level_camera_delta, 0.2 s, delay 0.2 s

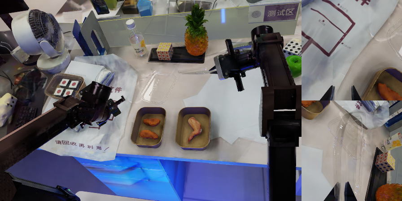R 52 682 615, -85 46 26, -10 -62 78, 5. L -329 708 522, -7 83 56, 92 -17 36, 16. Camera 834, -20 77 60, 97 24 0

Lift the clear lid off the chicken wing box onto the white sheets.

R486548544561465469495 L400459552508460498496
